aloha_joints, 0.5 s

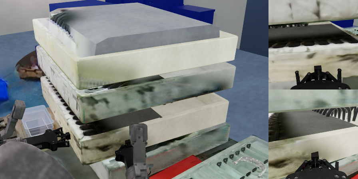R joints 10 11 -23 -78 15 -7 21, 553 0 179, 76 66 0, 66 -76 0, 0. L joints 6 10 -8 -89 -11 -5 -43, 497 182 177, 83 -56 -1, -56 -83 1, 0. Camera -90 -397 703, 79 46 -42, 51 -86 1
[0.110, 0.183, -0.135, -1.550, -0.200, -0.094, -0.748, 0.00, 0.182, 0.187, -0.398, -1.354, 0.256, -0.117, 0.372, 0.00]

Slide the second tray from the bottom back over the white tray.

[0.091, 0.192, -0.107, -1.547, -0.212, -0.099, -0.720, 0.00, 0.205, 0.192, -0.409, -1.333, 0.276, -0.125, 0.372, 0.00]
